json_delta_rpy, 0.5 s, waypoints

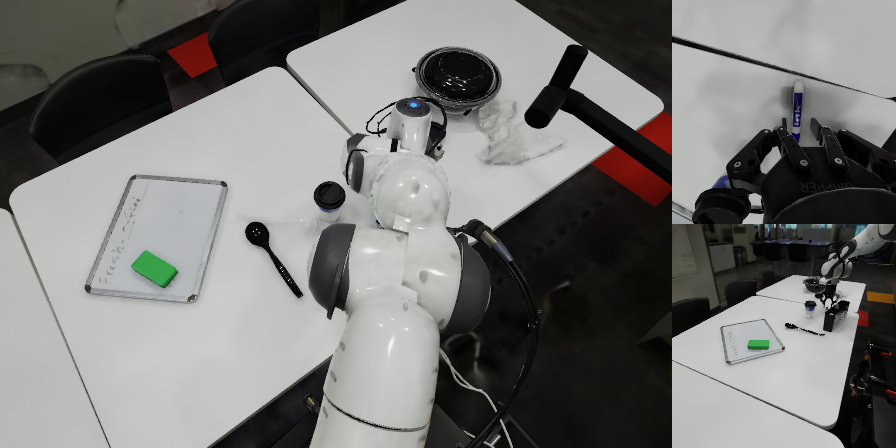R 459 -579 39, 1 1 -100, -99 -16 -1, 45. Camera 74 -67 998, 39 -32 -86, -64 -77 0

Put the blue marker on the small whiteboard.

{"arm": {"position": {"x": -0.2, "y": -4.3, "z": -22.7}, "rotation": {"roll": -0.6, "pitch": 0.3, "yaw": -0.4}}}
